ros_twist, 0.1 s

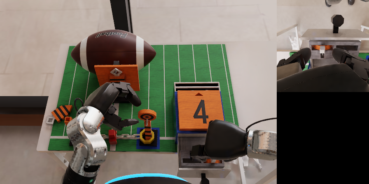R 215 -160 80, 0 1 -100, 4 100 1, 39, tips -14 60 129, -15 107 127, -48 44 59. L 304 27 170, -10 -76 -64, 99 -14 1, 35, tips 10 64 125, 11 108 131, 47 44 55. Camera 3 -6 757, 52 3 -85, -3 -100 -5

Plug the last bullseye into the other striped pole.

right_twist: {linear: {x: -0.001, y: 0.000, z: -0.022}, angular: {x: 0.00, y: 0.00, z: 0.00}}
right_gripper: {position: 0.037}
right_thumb: {thumb_x: 0.000, thumb_y: 0.000, thumb_z: 0.000}
right_index: {index_x: 0.000, index_y: 0.000, index_z: 0.000}
right_middle: {middle_x: 0.000, middle_y: 0.000, middle_z: 0.000}
left_twist: {linear: {x: 0.003, y: 0.022, z: 0.020}, angular: {x: 0.03, y: 0.01, z: 0.00}}
left_gripper: {position: 0.042}
left_thumb: {thumb_x: 0.000, thumb_y: 0.000, thumb_z: 0.000}
left_index: {index_x: 0.000, index_y: 0.000, index_z: 0.000}
left_middle: {middle_x: 0.000, middle_y: 0.000, middle_z: 0.000}
